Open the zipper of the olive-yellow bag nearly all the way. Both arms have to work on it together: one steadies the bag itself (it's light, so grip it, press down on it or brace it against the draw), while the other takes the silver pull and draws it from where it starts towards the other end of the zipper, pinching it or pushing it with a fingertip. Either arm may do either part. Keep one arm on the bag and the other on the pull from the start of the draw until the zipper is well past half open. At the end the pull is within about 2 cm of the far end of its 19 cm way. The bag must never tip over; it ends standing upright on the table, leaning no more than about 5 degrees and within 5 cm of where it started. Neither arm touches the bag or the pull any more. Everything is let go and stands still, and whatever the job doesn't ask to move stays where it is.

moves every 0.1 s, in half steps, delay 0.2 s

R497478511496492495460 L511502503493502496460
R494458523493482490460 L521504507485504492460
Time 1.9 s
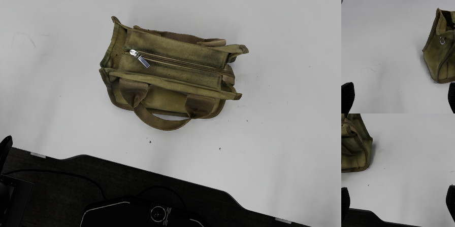C578 R564654235501554584599513491099 L433651275533551579592502461100

R488440539490474486460 L532504510475504486460
R486432552491470482460 L541500511472504481470
R488438553493472483460 L539496512476504482484
R484444561493472483477 L539496514476502480495
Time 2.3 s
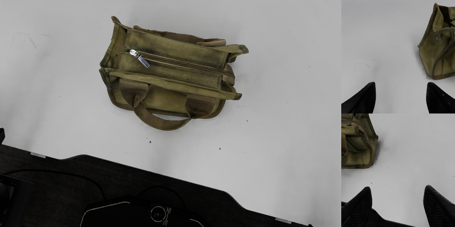C578 R562648238495558581600508500044 L435652276535557574591496460047

R477448567493470483493 L540494516474502480500
R481454566495474483500 L537492514476500480500
R474462570495472483500 L538492516476500480500
R467466574496472485500 L538492518473498478500
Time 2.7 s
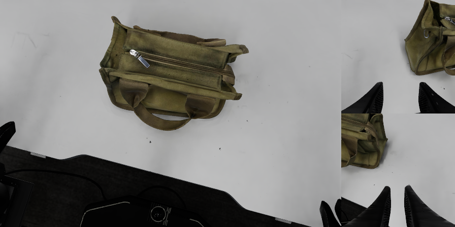C578 R560640247488563577599500515013 L441653277542564564590482459037

R468472571496476485500 L536492519474498480500
R469478573498476484500 L536492519473496478500
R464482577498476484500 L537494521473496478500
R464484572498476484500 L535494521476496480500
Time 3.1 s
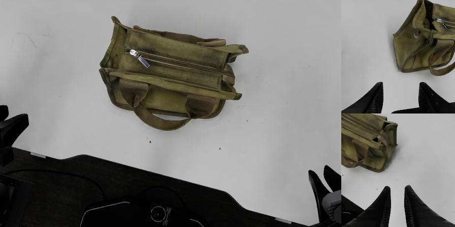C578 R554635257481568571595494531013 L446652280548569554587468464037

R456490573498476486500 L536492523475496478500
R452494574498476486500 L536492525473496477500
R454496567498478486500 L534492524475494478500
R453500567500476485500 L533496522474496480500
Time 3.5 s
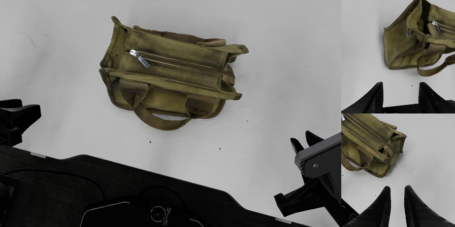C578 R548633268478571566589488543013 L451653283554571545584454472037

R447504569500476485500 L532498524474494480500
R450506564501478487500 L530496525476494480500
R445512561501478487500 L528498527476492480500
R443516562501478487500 L529500529473492478500
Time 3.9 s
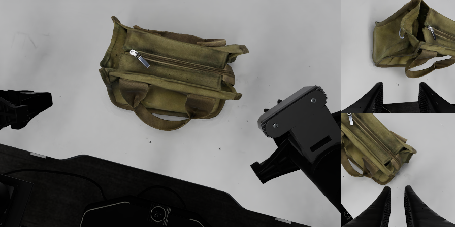C578 R540634278474575561582483555013 L456653287560572536580443482037

R445512557501480487500 L527500528476492480500
R443516556501478487500 L525500530476490482500
R439520555501478487500 L526502532476488482500
R441522550501480489500 L521504531478488481500
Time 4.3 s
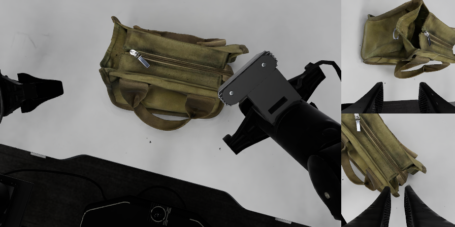C578 R530638287472578556574480565013 L460654291565570529575434493037

R438526547501480489500 L522506533478488481500
R434528548501478489500 L520508534478488481500
R438526545503480489500 L517508532481490485500
R435530541503480489500 L516508535481488485500
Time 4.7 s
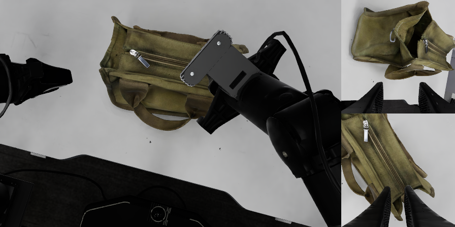C578 R521642294471581551565478573013 L463656295569568523569428507037

R432532540503478489500 L517512537481488485500
R438530536501480489500 L516510533481488485500
R438532532501480489500 L514510534484488486500
R443532526502482491500 L513510530486488487500
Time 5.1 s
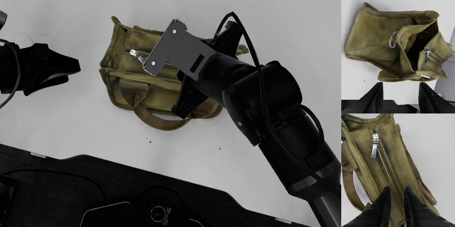C578 R510648300470583547555475580013 L465659299573566519563425520037

R450530520502484491500 L510510528486490487500
R457526516502486493500 L509508524488492489500
R471516514503490495500 L507504517492494492500
R477512513503492495500 L506502515496496493500
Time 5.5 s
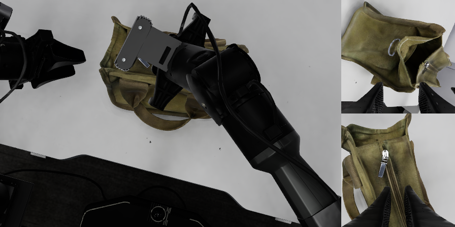C578 R501653304469585543546473585013 L467662303575563518557424530037

R479510512503492495500 L504502515496496495500
R478510510503492495500 L504502515496496495500
R479512508503494495500 L504502513496496495500
R483512507501494496500 L504500513496496495500
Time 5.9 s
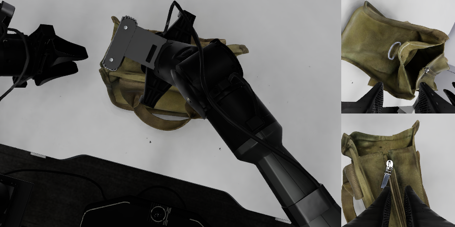C578 R497655305469585542542472587013 L467663305576562517555424534037

R483512507501494498500 L504500513496496495500
R484512509501494498500 L504502513496496495500
R485510506 L503500512498496494500
R489504505 L505498509
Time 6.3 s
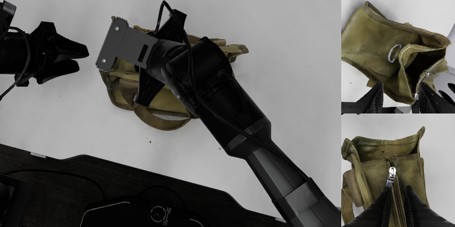C578 R495657306469585542539472588013 L468664306577562517553424536037

R493500504 L504498505
R495500504 L503498503
R495500504
R495500504
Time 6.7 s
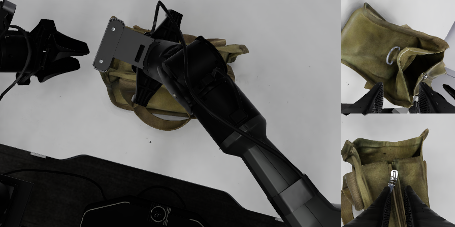C578 R494658306469586541538472588013 L468664307577561518552423537037

R495500504
R497500503
hold
hold
